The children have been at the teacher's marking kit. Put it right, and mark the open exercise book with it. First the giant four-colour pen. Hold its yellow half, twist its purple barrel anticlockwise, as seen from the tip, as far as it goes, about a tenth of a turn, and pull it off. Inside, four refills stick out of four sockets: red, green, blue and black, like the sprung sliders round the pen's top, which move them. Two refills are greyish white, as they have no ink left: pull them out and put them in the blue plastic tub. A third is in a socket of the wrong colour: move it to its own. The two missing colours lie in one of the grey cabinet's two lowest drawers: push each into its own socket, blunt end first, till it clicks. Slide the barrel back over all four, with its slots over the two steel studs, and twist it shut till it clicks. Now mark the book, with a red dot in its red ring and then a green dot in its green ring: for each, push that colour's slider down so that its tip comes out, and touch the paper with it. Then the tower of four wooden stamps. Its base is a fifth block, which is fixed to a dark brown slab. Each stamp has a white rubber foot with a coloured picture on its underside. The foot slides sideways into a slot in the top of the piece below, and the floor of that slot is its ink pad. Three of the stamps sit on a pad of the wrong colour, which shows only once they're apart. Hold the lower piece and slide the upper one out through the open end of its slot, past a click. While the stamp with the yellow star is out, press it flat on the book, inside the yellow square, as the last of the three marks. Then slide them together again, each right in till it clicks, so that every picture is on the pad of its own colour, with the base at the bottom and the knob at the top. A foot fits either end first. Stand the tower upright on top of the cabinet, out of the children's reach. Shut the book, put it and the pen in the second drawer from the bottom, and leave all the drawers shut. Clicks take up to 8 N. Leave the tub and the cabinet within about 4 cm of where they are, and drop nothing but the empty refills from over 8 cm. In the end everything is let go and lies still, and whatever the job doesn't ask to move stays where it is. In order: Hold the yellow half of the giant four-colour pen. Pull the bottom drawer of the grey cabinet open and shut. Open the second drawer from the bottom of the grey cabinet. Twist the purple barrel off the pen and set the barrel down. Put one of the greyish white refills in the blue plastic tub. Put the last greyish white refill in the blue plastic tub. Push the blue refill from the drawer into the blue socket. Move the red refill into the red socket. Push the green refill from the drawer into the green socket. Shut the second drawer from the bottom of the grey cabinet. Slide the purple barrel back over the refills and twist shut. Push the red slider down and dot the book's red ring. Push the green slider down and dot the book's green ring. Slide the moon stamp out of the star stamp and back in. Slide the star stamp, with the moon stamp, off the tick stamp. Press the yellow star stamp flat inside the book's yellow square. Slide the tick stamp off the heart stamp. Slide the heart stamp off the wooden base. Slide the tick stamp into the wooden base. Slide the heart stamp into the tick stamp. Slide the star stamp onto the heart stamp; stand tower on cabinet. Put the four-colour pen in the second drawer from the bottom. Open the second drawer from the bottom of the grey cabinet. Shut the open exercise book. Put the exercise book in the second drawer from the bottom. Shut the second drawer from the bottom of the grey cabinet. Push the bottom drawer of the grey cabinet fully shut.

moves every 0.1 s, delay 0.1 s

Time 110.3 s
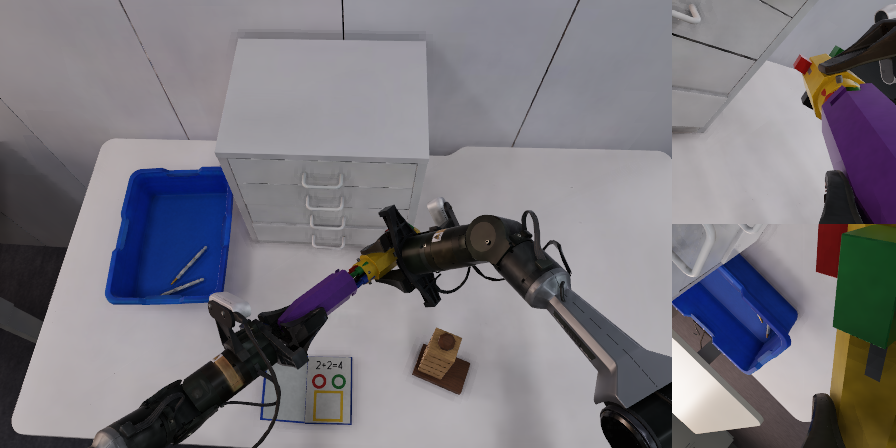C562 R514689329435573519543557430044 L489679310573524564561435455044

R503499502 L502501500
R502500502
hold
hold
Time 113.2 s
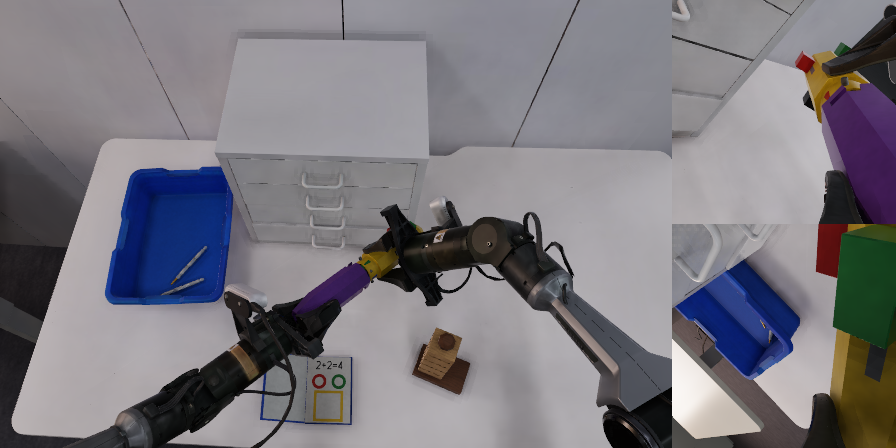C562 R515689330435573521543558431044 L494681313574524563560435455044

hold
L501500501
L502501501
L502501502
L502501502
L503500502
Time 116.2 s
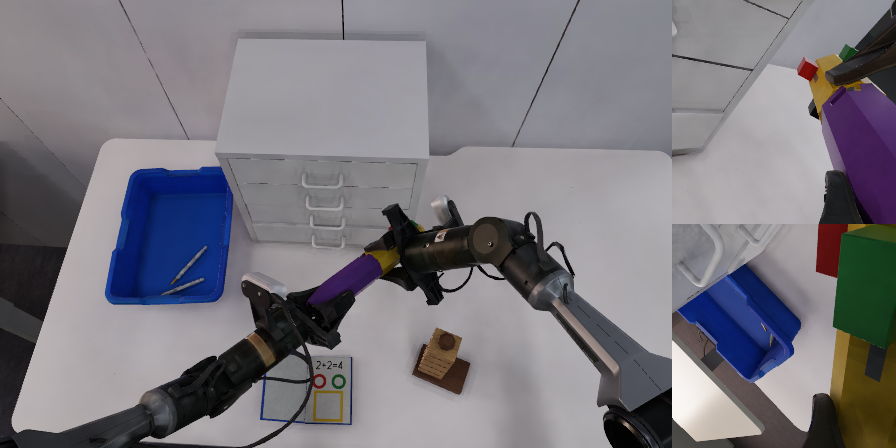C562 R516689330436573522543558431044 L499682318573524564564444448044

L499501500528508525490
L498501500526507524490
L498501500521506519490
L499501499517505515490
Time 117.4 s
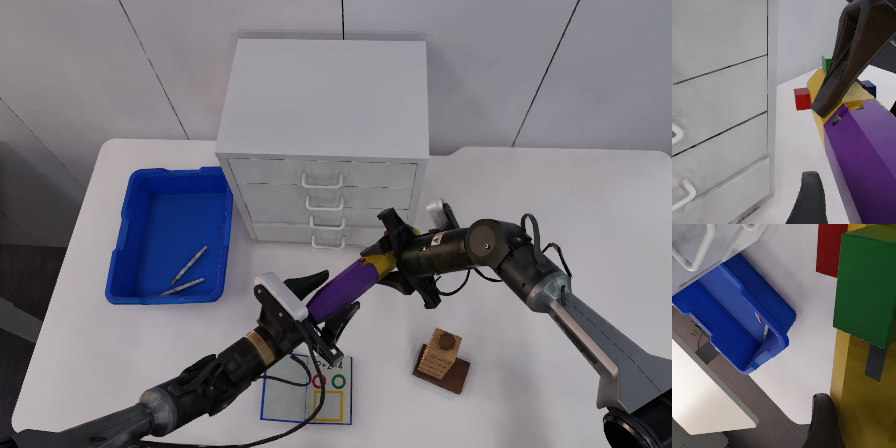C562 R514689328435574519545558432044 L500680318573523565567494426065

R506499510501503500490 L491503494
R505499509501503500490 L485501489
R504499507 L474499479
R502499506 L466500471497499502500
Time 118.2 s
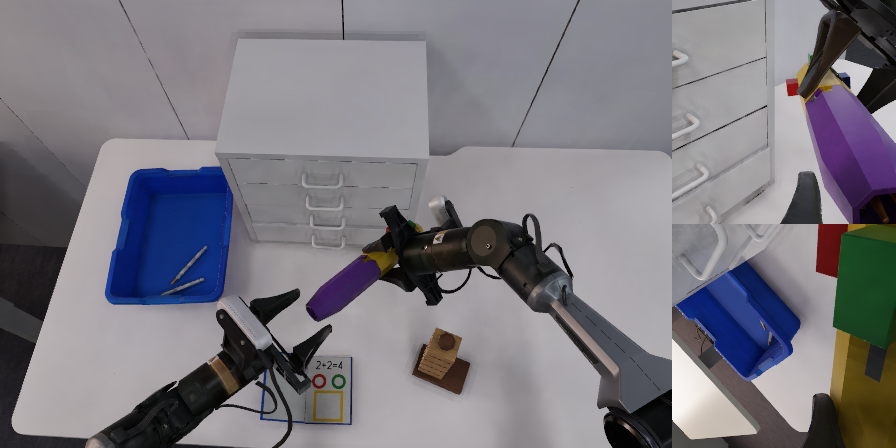C562 R515689330436573524546561436044 L489675308573522565567495426067

R498499497537480486490 L486509491487495504500
R496497496539479486490 L487506492486495504500
R491497493540480487490 L488504493484493504500
R487498491541480488490 L487504494483492505500
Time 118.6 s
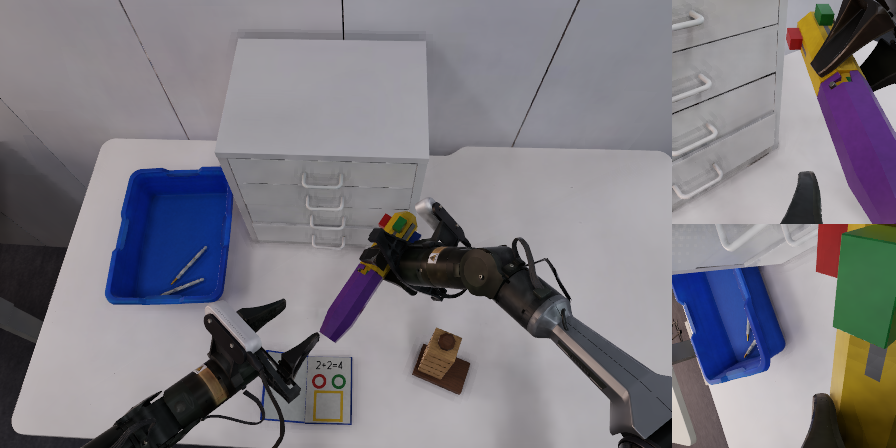C562 R515690330440570538565571472044 L484676305568533565571491430067

R482502485542481489490 L485506495479490507500
R479505480543481490490 L483508496476487508500
R476509475544482490490 L478511494471483507500
R475511471544482490490 L474512492468479505500
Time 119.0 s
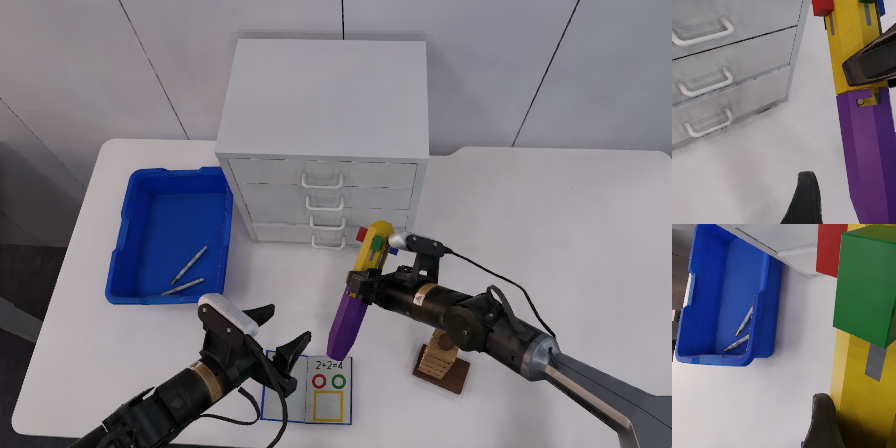C562 R509694324438559552575564517044 L480676304558551563579482441067

R474510469543480489490 L472513486466477503500
R472510468542479488490 L472514479465475499500
R469509464541477488490 L474515472464475496500
R467506461540475489490 L475514467465475494500
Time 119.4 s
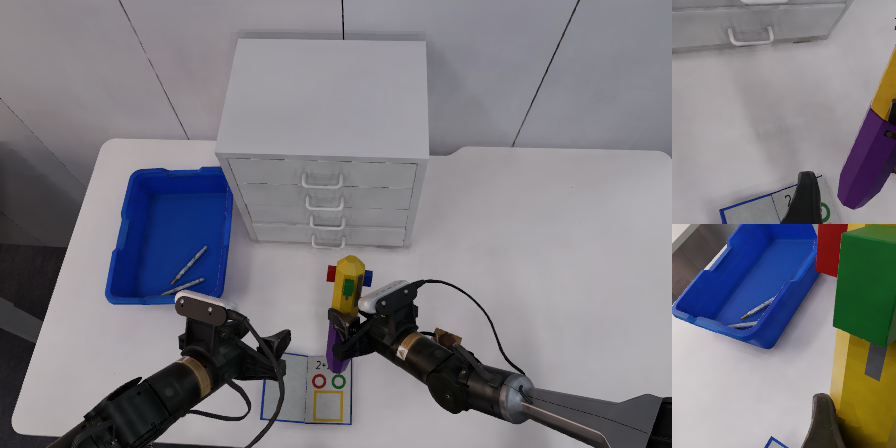C562 R501699315432543560573538556044 L472677301543572555590468471067

R465503455539473491490 L478511461466476493500
R463502450538471493490 L480508457467477492500
R470507455531475495490 L490505465474482493500
R477511462524480497490 L500503473480486494500
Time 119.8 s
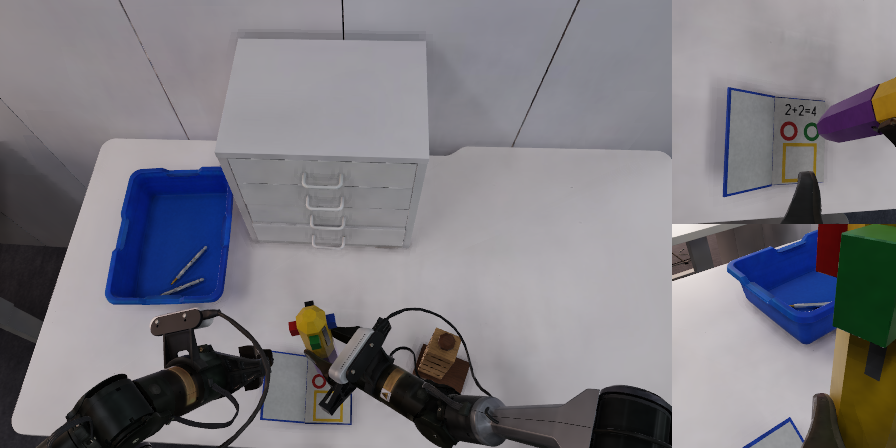C562 R490703302420530552555503583044 L465681290537585537590457508067

R487516476515488500490 L512502488488492496500
R493519486508493501490 L520503498493496498500
R497511492505496502490 L515504501496498501500
R498503493503497502490 L509502501
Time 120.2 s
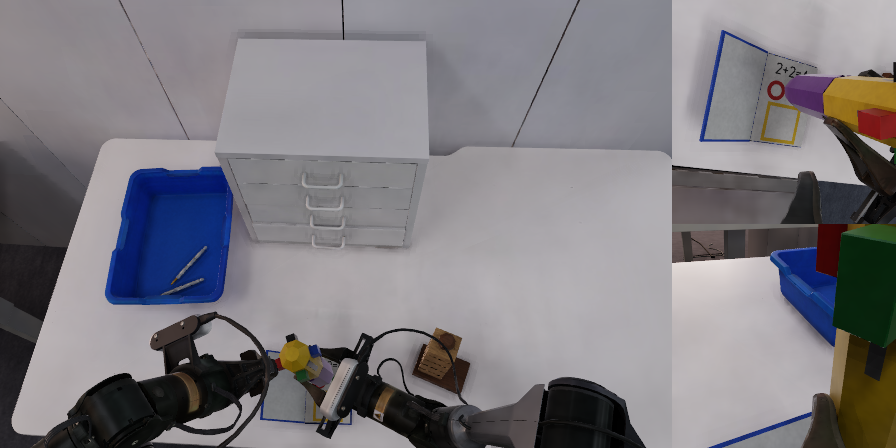C562 R486709296415526546545489589044 L469681286539587529586454522067

R498497494503497502490 L502501501
R498496494503497502490
R498496493502497502490 L500502499
R498496493502497502490 L500502499
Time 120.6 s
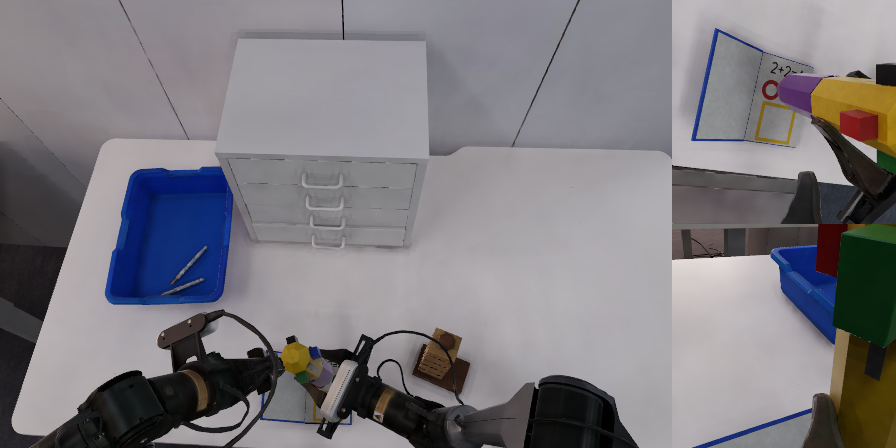C562 R485710296415525546545488589044 L470681287538588529586455523067

R499497494502497501490 L500502499
R499499496
R500500498
hold
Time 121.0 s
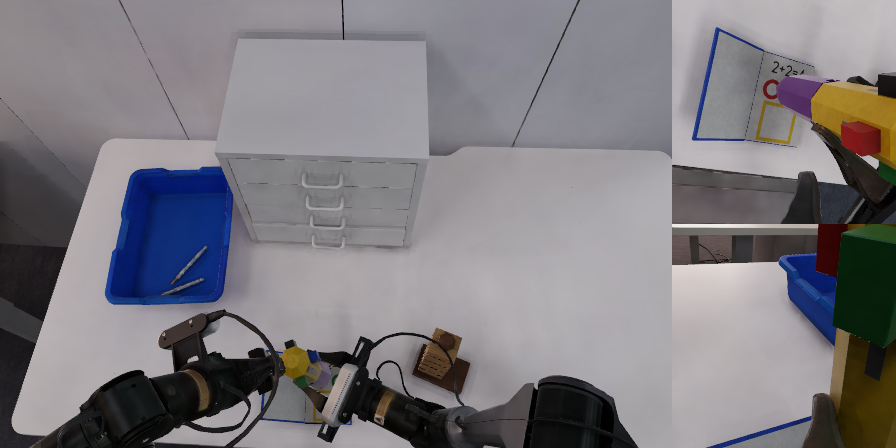C562 R485709295413523544542487590044 L470681287538588529586455523067

hold
hold
R499499499 L499502501499500500460
R497498499 L499502502499499501460
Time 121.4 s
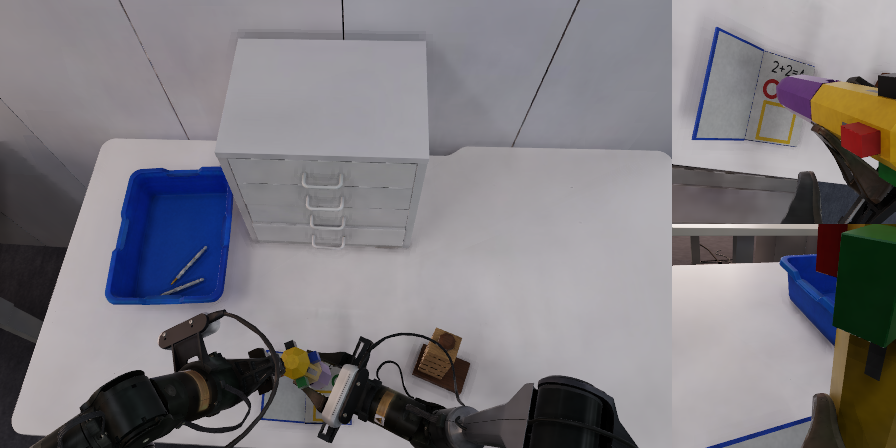C562 R485709295413523544542487590044 L470681287538588529586455523060

R497498499 L500505502499500500460
R498498500 L501506501499500500466
R499498502 L503508501500500500479
R499498503 L504511501
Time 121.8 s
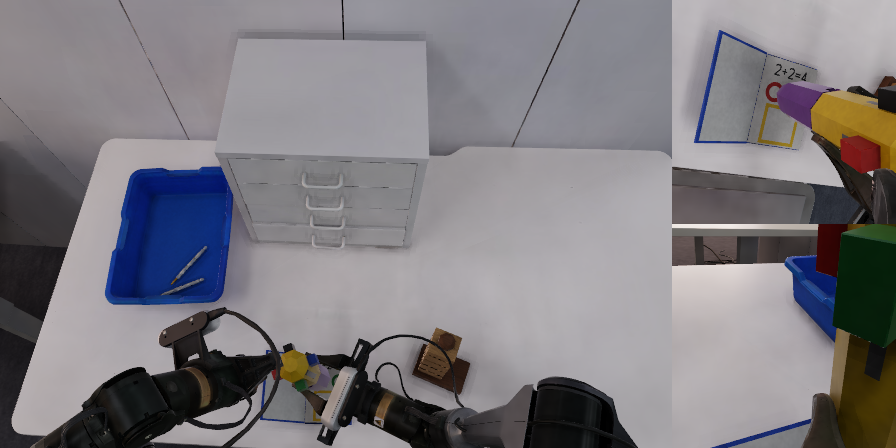C562 R484709294413523543541487590044 L470682288537588529587456523000

R499498503 L505514502
R499498503 L505514502
R499498503 L505514502
R500498502 L504513502
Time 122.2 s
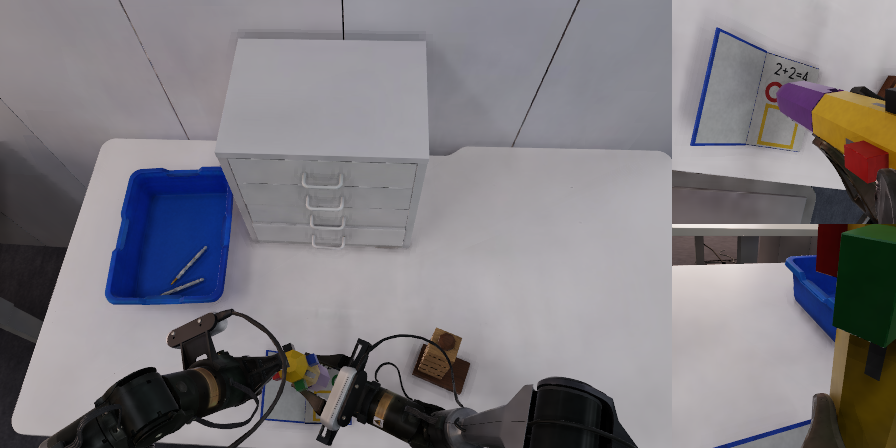C562 R484709294413524543541487590044 L472685288537588529587456524000

R500498501 L504514502
L505515502
R499494501501501502490 L504518501
R497491501501500503490 L502520501499500501500
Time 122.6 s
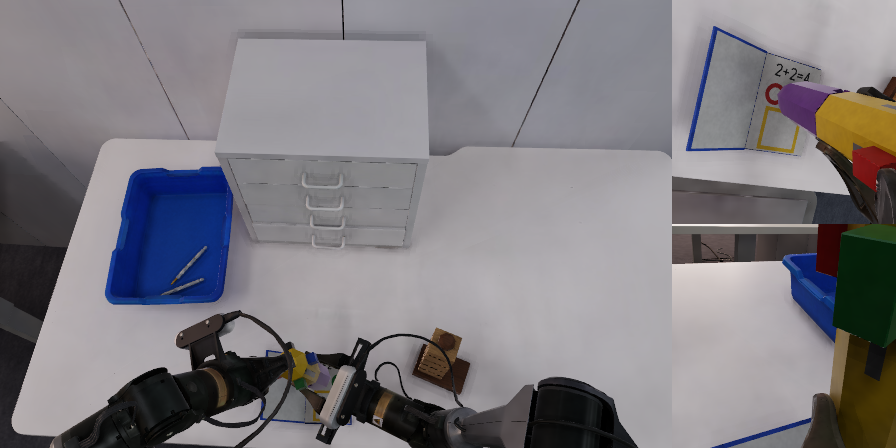C562 R484709294414524544542487590044 L473689289537588529587456524000

R497489500501500504490 L500519500
R495484499502499506490 L499520498
R494482500503499507490 L499516498
R495482500503499507490 L499513498
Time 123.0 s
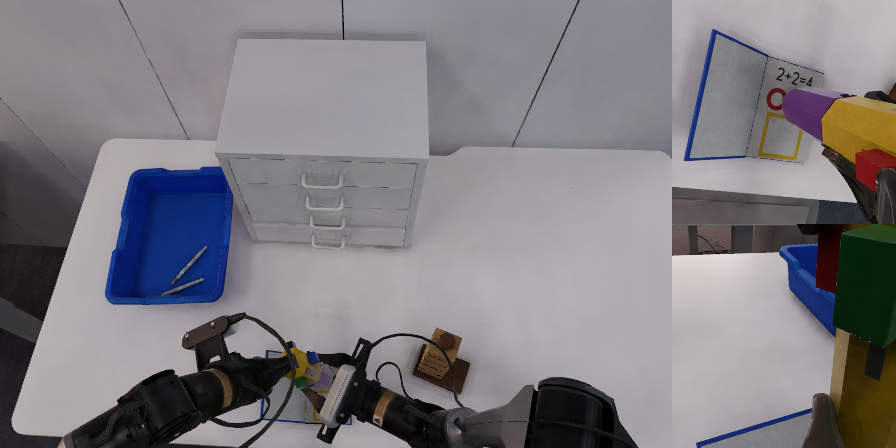C562 R485711295415526545543487589044 L474692289537588530587456523000

R495482500503499507490 L498510497497500502500
R494482500503499507490 L498509497497500502500
R494482500503499507490 L498509498
R495482500503499507490 L498508497
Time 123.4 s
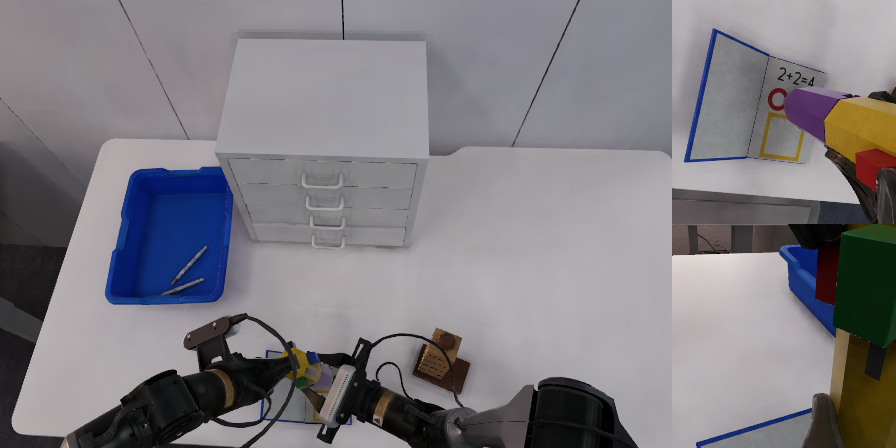C562 R485711295415526545543487589044 L474693289537588529587456523000

R495483500502499507490 L498507497
R495485500502500506490 L498506497
R496488500501500504490 L497506498
R497490500501500504490 L497505498
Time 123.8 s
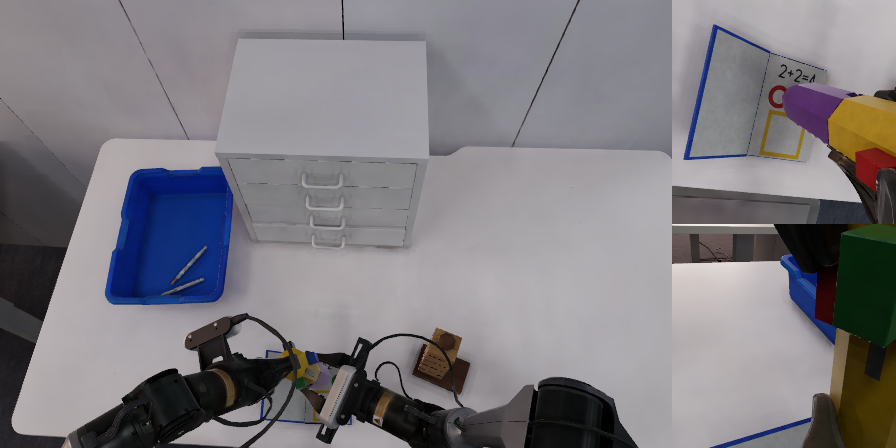C562 R484709295414524544542487590044 L474694289537588529587456524000

R497490500501500504490 L498505498
R497495500500500502490 L497503499
R497499500500500500490 L496502500500500500500
R497501500 L496505500
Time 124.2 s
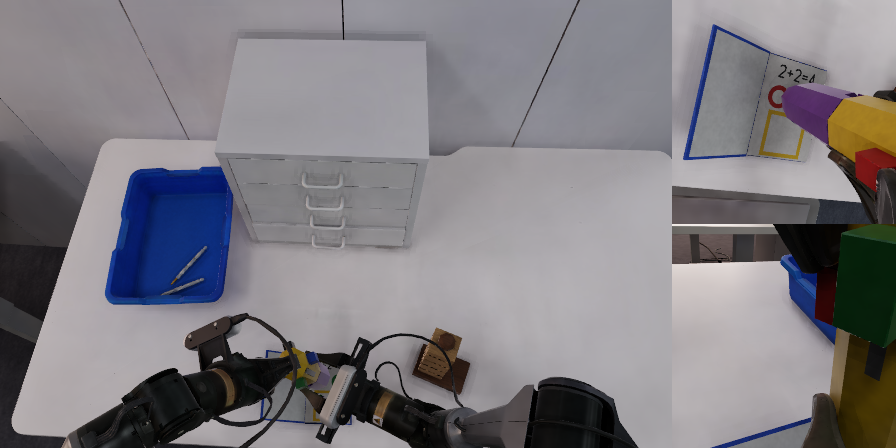C562 R484709295414524544542487590044 L474694289537588529586456524000

R497503500 L497507499
R497506500 L497510499
R497507500 L497511498
R497507500 L497511498
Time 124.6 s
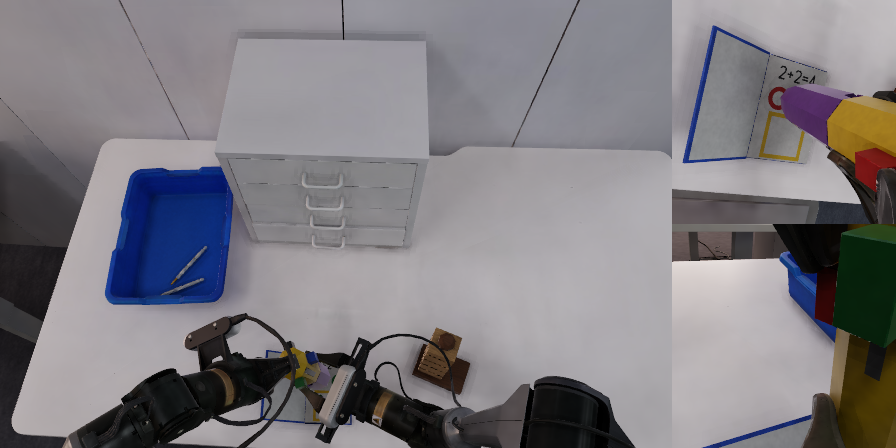C562 R484711295414524545543487589044 L474695290538588529586455524000

R498507499 L497511499
R498505499 L498509499
R498503499 L498507499
R498501499 L498505498
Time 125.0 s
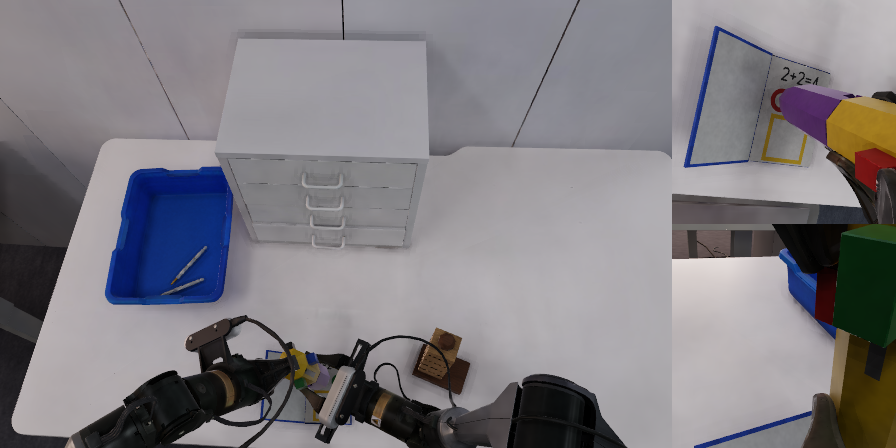C562 R484712295414524545543487589044 L474697290538588529586455524000

R498501499 L498505498
R498501499 L498505498
R498501499 L498505498
R498501499 L498505498
R499501499 L498505498
R499501499 L498505498
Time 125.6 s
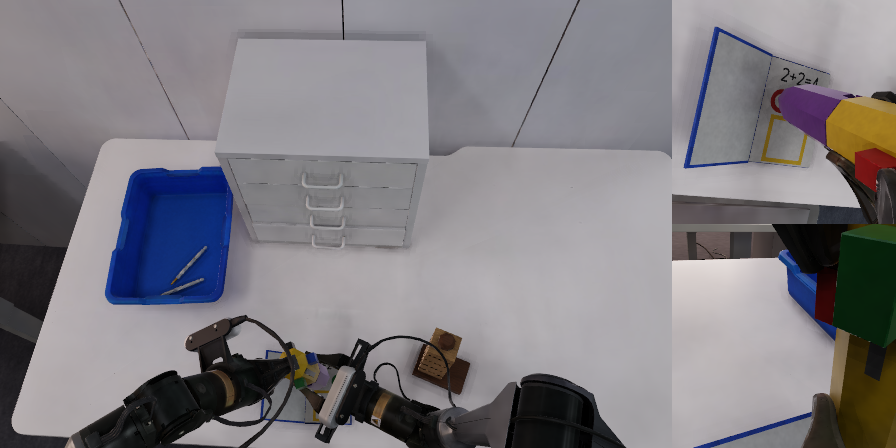C562 R484712295414524545543487589044 L474697290538588530586455523000

R499501499 L498505498
R499498499 L498499497
R499494499 L498493497
R500491498 L498483496
R500489499 L498474496
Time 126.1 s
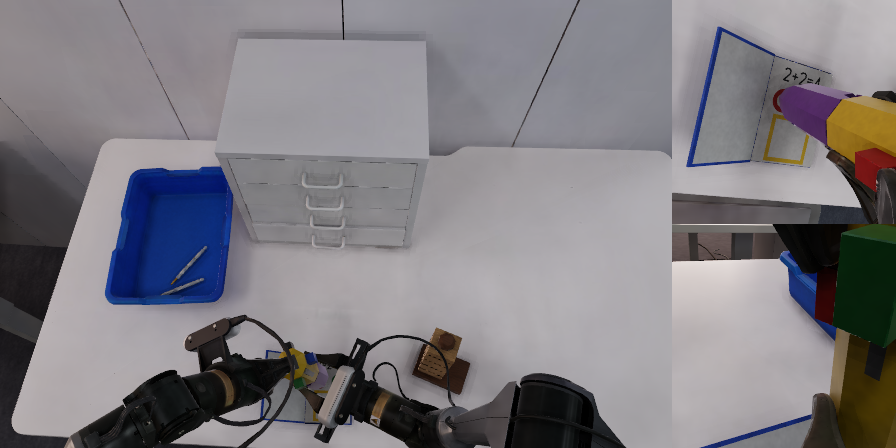C562 R483712295414523545543487589044 L473696290537588529586456524000

R501492499 L495472495
R503499500 L491472493
R507504509499508494490 L490477491499497497500
R511506518497515490490 L490482488497494495500
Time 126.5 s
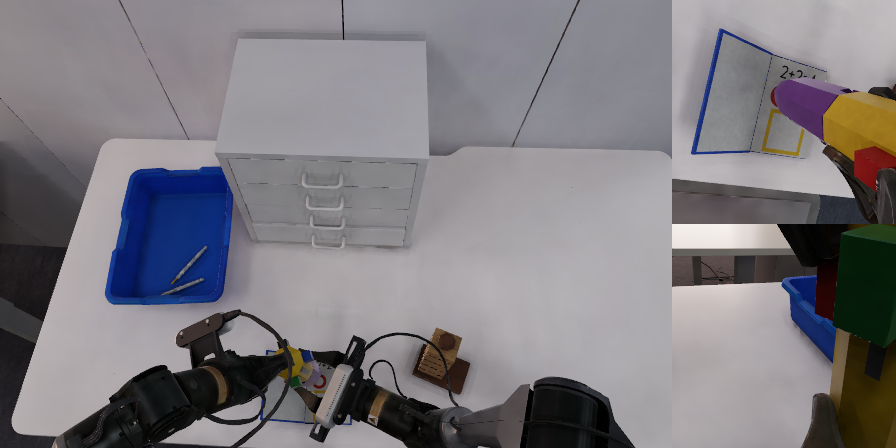C562 R482706295412518544543487590044 L472689289536589528587457524000

R523509521491523491490 L499487490498490493500
R535513520484529493490 L509488492500487491500
R535527512486534493490 L530488500493481496500
R531546505490536488490 L545486511485477500500
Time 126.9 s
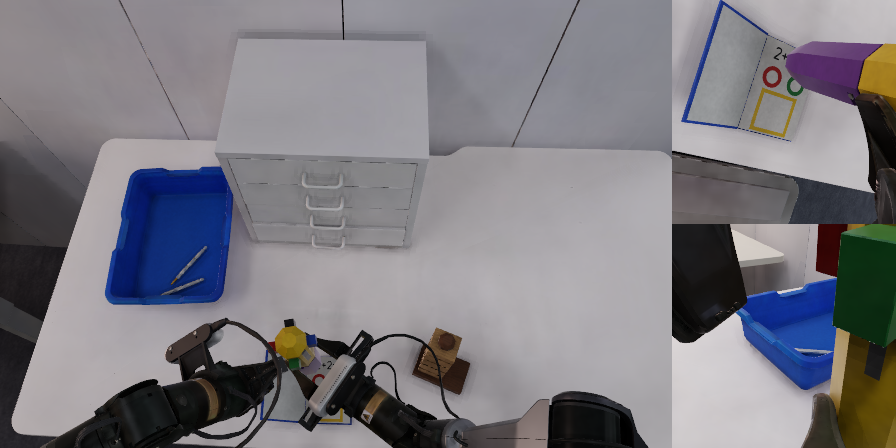C562 R485698300424516563563494577044 L473686285539588528581453535000

R524549501493525486490 L537486512488482500500
R520546500494513485490 L520488506494491499500
R516541499493504486490 L505491501499497499500
R513538498493501487490 L501490500
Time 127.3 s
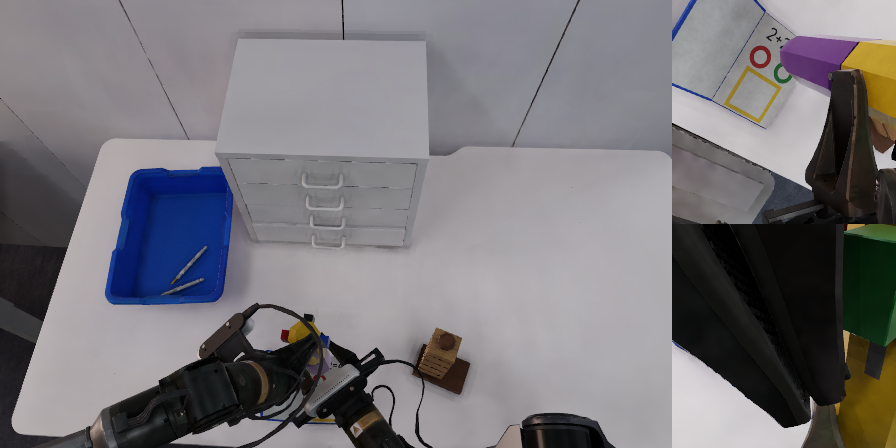C562 R489700301444517581581496558044 L483686287531592523575461554000

R511538497493500487490 L501490500
R510538496493499487490 L502490500
R509535496493499488490 L501491501
R507527496494498491490 L500494501
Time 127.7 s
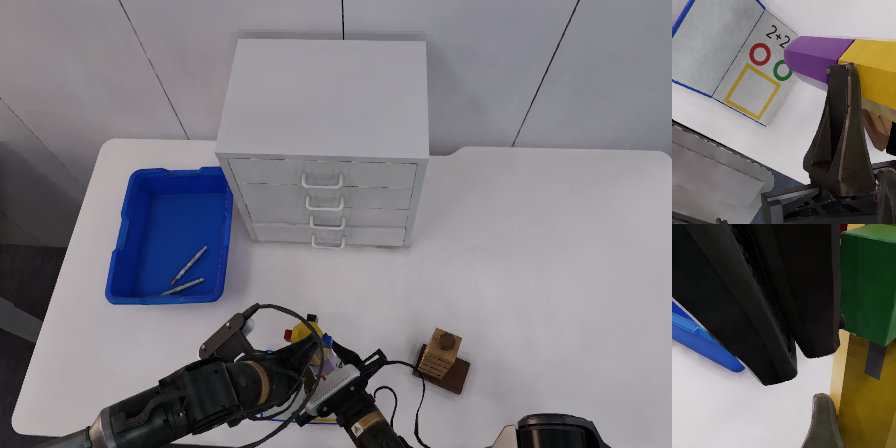C562 R491705301446523581582492557044 L483685287531592523574461554000

R504517497496499495490 L500496501
R502508499498499498490 L499497501
R500503500 L499498501
hold
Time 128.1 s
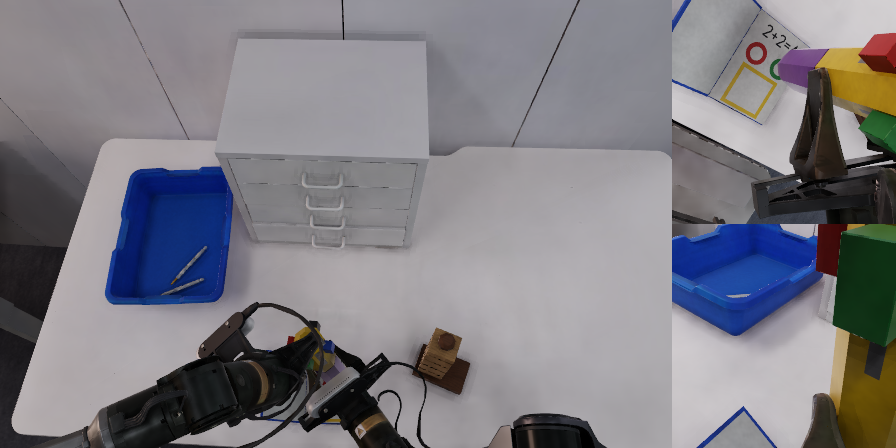C562 R492709300446528579581490558044 L483684287532592523574460554000

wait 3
R500500502 L503504505
R501501503 L505508510
R500501502 L506511510
L507513507
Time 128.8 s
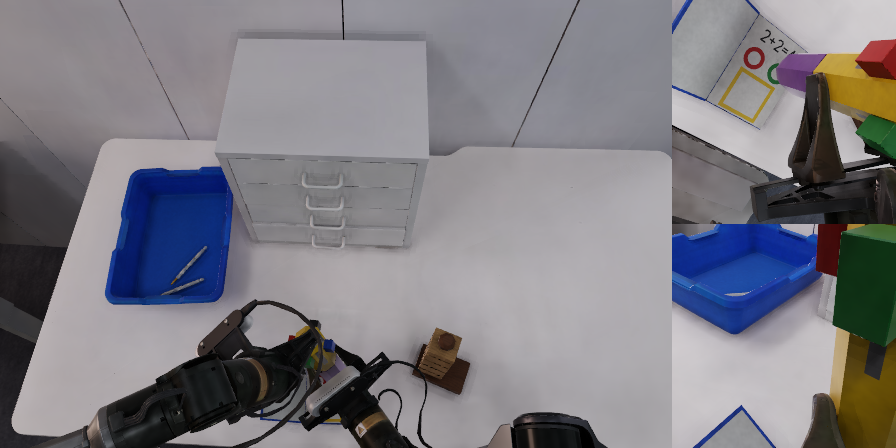C562 R492709301446528580581490558044 L483684289532592525574460554000

L506516504
L505519503
R499497500 L505522501498501500500
R498494500501500502490 L504524500497501501500
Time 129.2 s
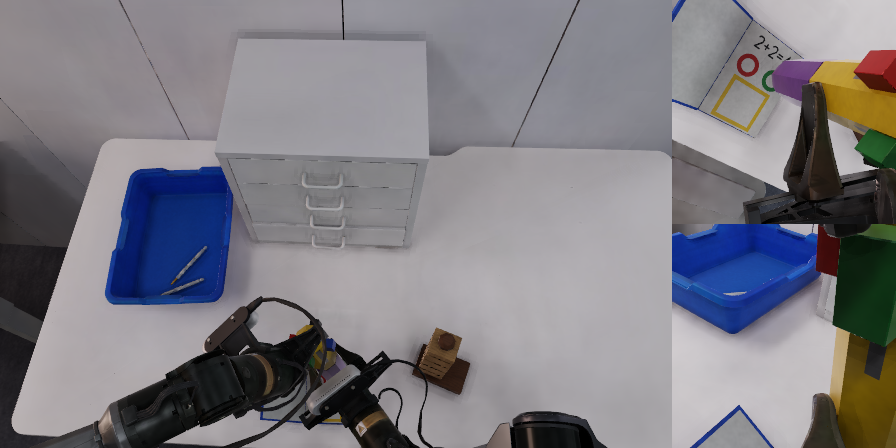C562 R492710301446528580581490558044 L485687290532591525574459554000

R497492500 L503523498
R497489501502500503490 L502522497
R496487501502500504490 L501519497497500502500
R496486501503500504490 L501516497497500502500
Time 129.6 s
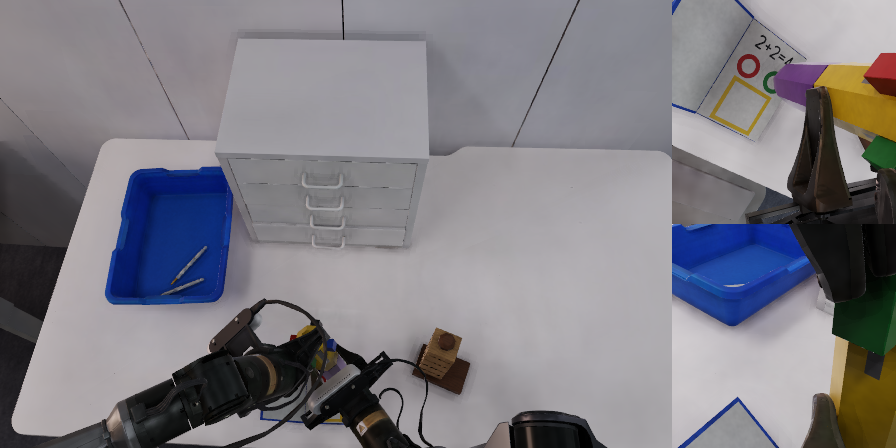C562 R493711301447530579581489558044 L485691291533591525574459554000

R496486501503500504490 L501514497497500502500
R496485501503500504490 L500513497498500502500
R495485501503500505490 L500513497498500502500
R495486501503500504490 L500513497497500502500
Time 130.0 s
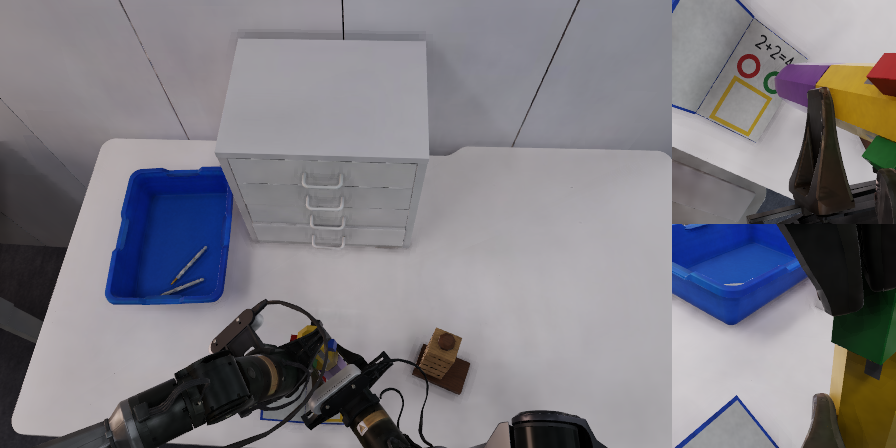C562 R493711301447530579581489558044 L485692291533591525574459554000

R496486501503500504490 L500510497497500502500
R496488501502500504490 L499507498
R497490500502500503490 L499504498
R498492500501501503490 L499503498
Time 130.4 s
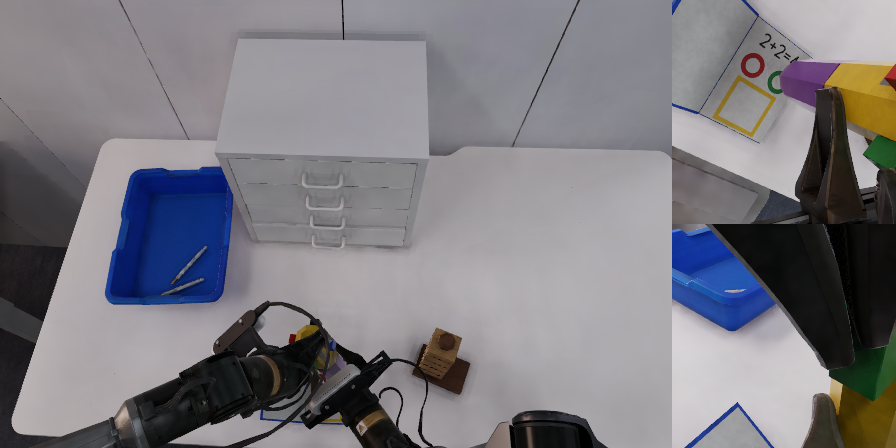C562 R492710301446529579581489558044 L486694291532592524574460554000

R498493500 L499502499
R498494500 L499502499
R499497499500500501490 L499502498
R499500498 L499502497500500500500
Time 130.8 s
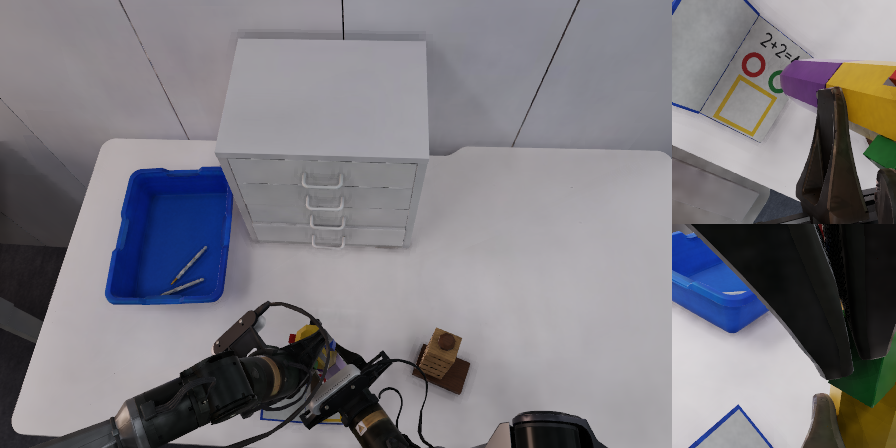C562 R492710301447529580581490558044 L486694291532592524574460554000

R499503498 L499504497
R499505498 L499508497
R499507499 L499511498
R499508499 L499511498
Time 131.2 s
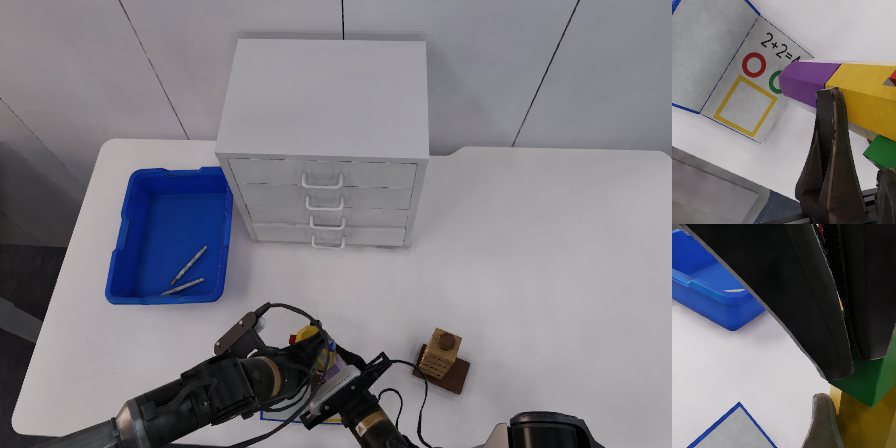C562 R492711301447529580581490558044 L486695290532592524574460554000

R499508499 L499511498
R499508499 L499511498
R499506499 L499508498
R500504499 L499505498
